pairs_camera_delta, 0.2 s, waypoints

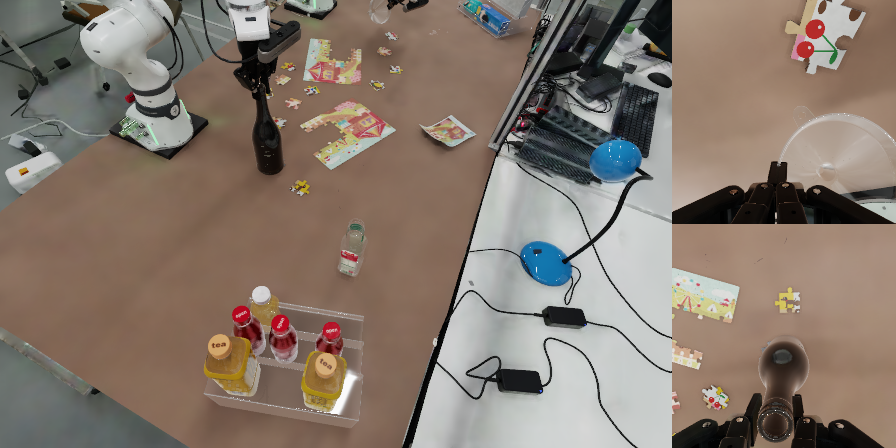R -189 -335 907, -5 54 84, -54 70 -48, 30. L 247 -993 1642, -38 1 92, -80 49 -34, 2. Camera 873, 6 -56 -82

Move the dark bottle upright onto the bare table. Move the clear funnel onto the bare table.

R: position x=-42 y=+43 z=-52 rotation rx=-1.2 ry=-0.6 rz=-0.4 grip=-29 | L: position x=+56 y=-37 z=+21 rotation rx=-1.0 ry=-1.0 rz=+1.6 grip=-2
